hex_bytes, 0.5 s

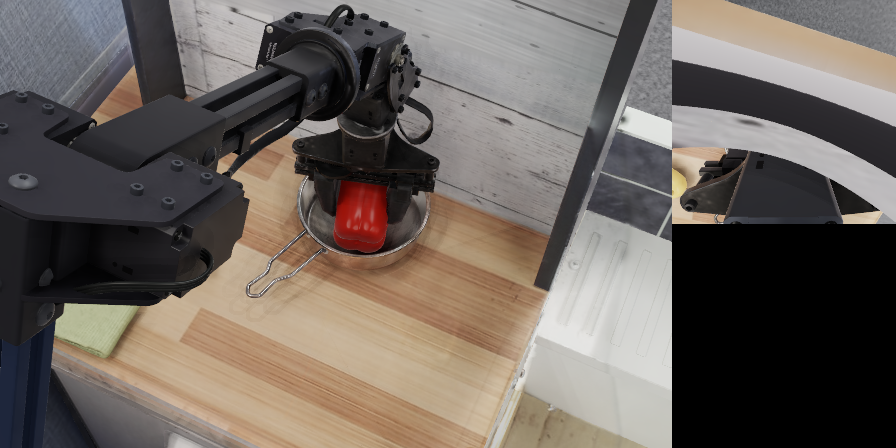R 21 563 402, 1 100 1, 98 -1 -17, 40. Camera 596, 0 83 56, 100 0 0

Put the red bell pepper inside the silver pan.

7EB81E7F97FE80681E02F
